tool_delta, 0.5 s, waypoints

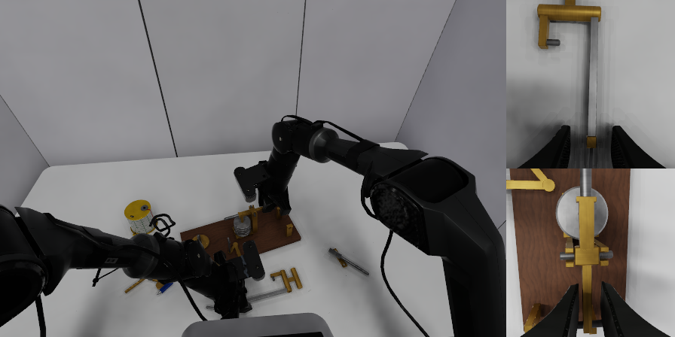R 22 544 448, -21 98 4, -33 -11 94, 15. L -29 617 256, 41 91 10, 26 -1 -97, 29. Camera 635, -1 69 73, 100 1 0

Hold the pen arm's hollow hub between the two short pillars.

R442467454485515544505 L500499505501501500471
